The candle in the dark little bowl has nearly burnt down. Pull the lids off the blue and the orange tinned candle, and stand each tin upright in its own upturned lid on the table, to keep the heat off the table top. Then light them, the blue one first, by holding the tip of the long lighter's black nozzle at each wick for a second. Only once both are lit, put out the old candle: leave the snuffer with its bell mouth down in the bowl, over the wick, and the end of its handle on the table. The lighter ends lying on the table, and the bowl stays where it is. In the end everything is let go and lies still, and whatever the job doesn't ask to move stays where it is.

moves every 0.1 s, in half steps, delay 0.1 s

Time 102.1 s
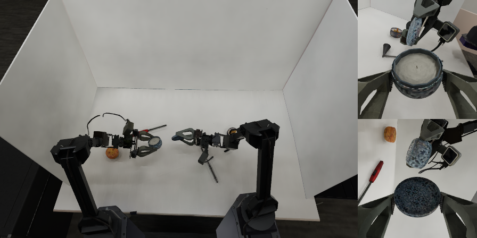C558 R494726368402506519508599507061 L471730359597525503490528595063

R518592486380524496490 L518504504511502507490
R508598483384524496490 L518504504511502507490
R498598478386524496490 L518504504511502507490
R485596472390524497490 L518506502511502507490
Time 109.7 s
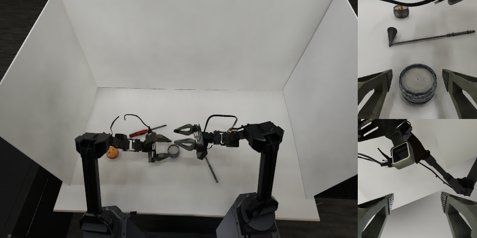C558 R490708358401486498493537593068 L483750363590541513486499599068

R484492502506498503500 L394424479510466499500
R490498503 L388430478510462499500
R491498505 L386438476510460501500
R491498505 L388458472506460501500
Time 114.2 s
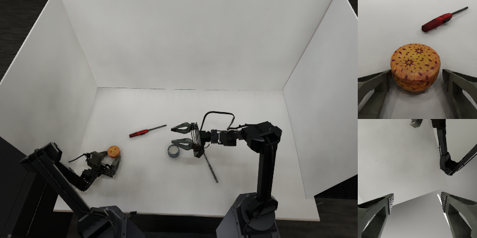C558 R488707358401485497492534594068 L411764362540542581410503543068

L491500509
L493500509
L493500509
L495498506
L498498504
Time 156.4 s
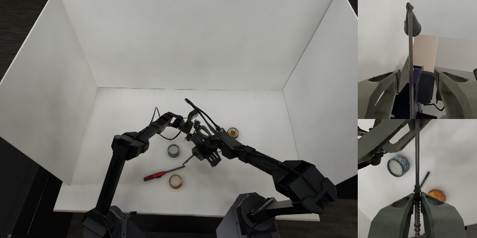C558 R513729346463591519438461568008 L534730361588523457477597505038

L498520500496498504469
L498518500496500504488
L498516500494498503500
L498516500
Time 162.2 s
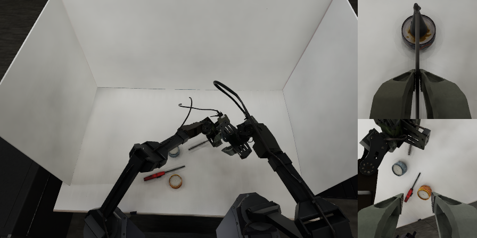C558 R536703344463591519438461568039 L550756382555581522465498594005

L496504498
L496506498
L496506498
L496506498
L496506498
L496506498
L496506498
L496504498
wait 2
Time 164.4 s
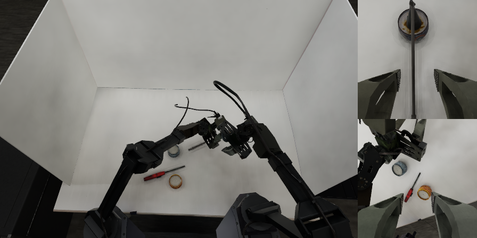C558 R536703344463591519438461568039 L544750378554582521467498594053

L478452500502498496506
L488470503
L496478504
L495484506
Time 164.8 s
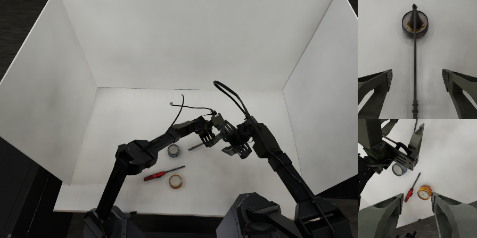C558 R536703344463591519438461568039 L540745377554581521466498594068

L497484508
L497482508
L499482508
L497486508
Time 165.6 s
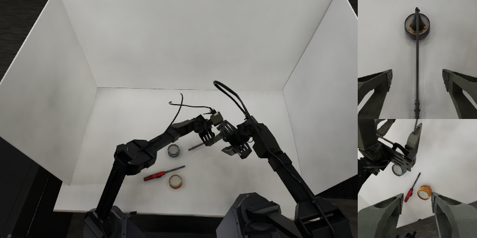C558 R536703344463591519438461568039 L540743378555581522466498594068

hold
hold
hold
hold
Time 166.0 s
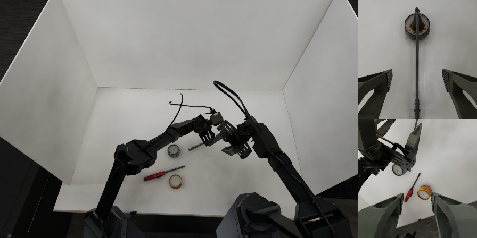C558 R536703344463591519438461568039 L540743378555581522466498594068

hold
hold
hold
hold
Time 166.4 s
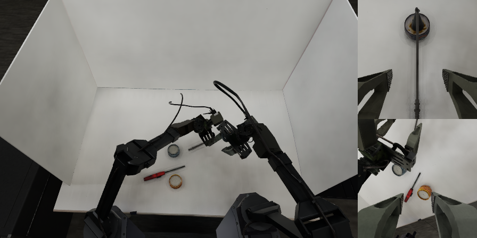C558 R536703344463591519438461568039 L540743378555581522466498594068

hold
hold
hold
hold
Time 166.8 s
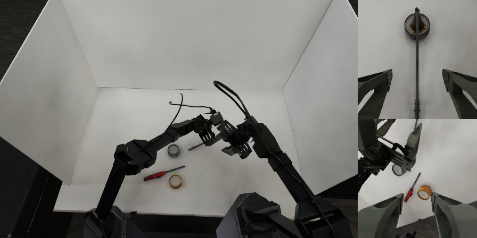C558 R536703344463591519438461568039 L540743378555581522466498594068

done
